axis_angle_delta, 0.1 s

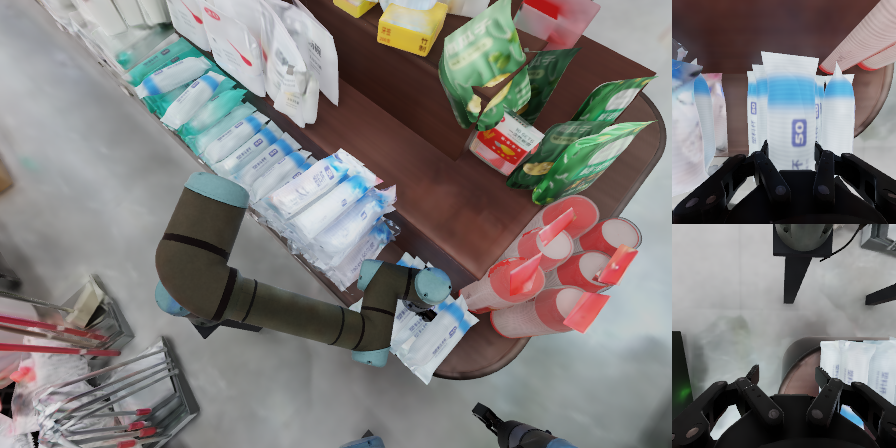R 352 -428 240, 0 0 -100, 0 100 0, 88. L 445 -86 193, 0 -1 -100, 0 -100 1, 66. Camera 236 -54 1188, 22 29 -93, 71 -71 -5

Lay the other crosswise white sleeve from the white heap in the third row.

right position: 0.0 0.0 0.0
left position: 0.1 0.0 -0.1; rotation: 0.86 0.38 -0.35 0.4; gripper: 2.7
